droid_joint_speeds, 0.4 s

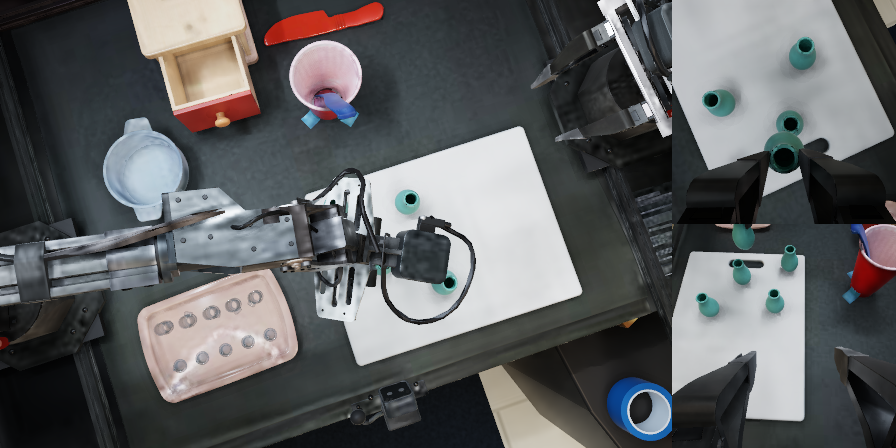R joints 6 -68 59 -2 49 2, -15 -263 219, -5 76 -65, 100 7 1, 61. L joints -9 14 1 -7 54 19, -102 -18 143, -15 -32 -93, -90 43 0, 24. Camera -106 25 753, 8 -3 -100, -32 -95 0

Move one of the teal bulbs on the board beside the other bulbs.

[0.00, 0.00, 0.00, 0.00, 0.00, 0.00, 0.00, 0.12, 0.09, 0.19, -0.09, -0.27, 0.20, 0.79]
